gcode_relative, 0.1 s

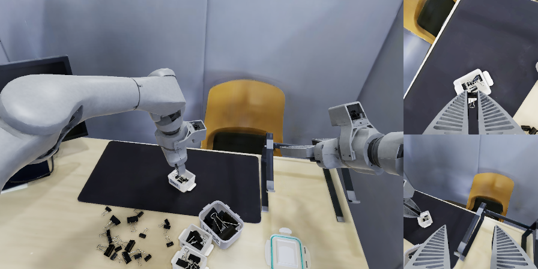R 595 -211 290, 70 32 -64, 42 -91 0, 88. L 659 119 87, 25 -4 -97, -84 -50 -20, 17. Camera 20 12 800, 76 5 -65, 9 -100 3

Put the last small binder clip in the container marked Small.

T1 G91 G1 X0.0 Y0.0 Z0.0 A0.0 B0.0 C0.0 S90.2
T2 G91 G1 X7.1 Y-4.2 Z-3.0 A-0.9 B-1.1 C1.6 S1.1
